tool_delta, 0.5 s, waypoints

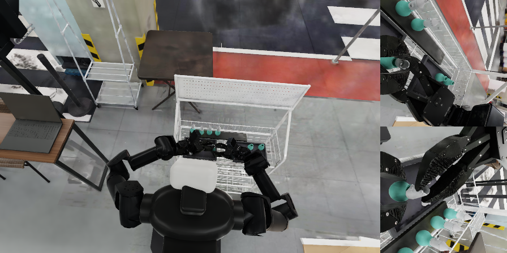R 171 1231 540, -70 59 40, 49 -1 87, 37. L 165 1172 541, 82 49 31, 42 -13 -90, 19. Camera 1335, 1 87 50, 100 -2 0

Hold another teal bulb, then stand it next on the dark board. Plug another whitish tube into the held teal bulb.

R501500500500500500463 L494500496501495499481
